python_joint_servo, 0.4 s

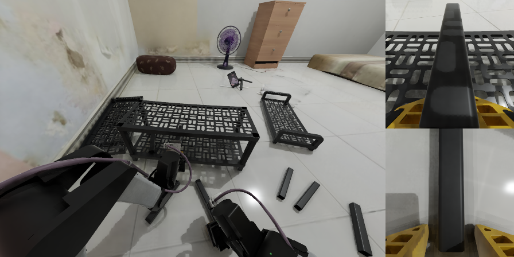R joints 39 55 12 -17 9 15, 174 -107 14, 47 19 -86, 38 -93 0, 46. L joints -29 112 38 53 -21 -8, 431 49 76, 94 -11 -32, -11 -99 -1, 22. Camera 59 -2 547, 76 -5 -65, -4 -100 3
right.servo_j([0.689, 0.959, 0.204, -0.304, 0.160, 0.263])
right.gripper.move(0.046)
left.servo_j([-0.508, 1.959, 0.668, 0.928, -0.371, -0.142])
left.gripper.move(0.022)

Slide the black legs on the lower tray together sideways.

left.servo_j([-0.505, 1.972, 0.688, 0.924, -0.365, -0.132])
left.gripper.move(0.000)
